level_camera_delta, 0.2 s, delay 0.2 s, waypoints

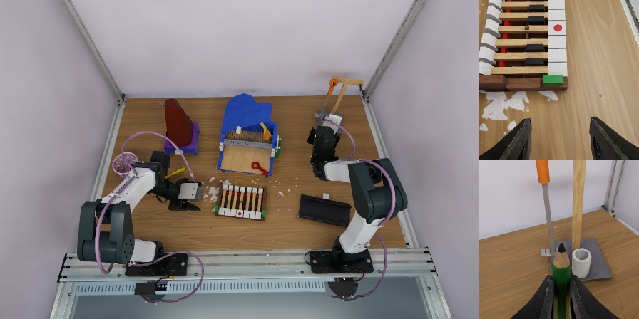R 319 832 619, 31 27 91, 94 4 -33, 11. L -148 880 333, 70 71 -9, -12 -1 -99, 43. Camera 968, -1 87 50, 100 1 0

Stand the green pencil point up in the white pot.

R506500513511493492489 L500500500500500500501
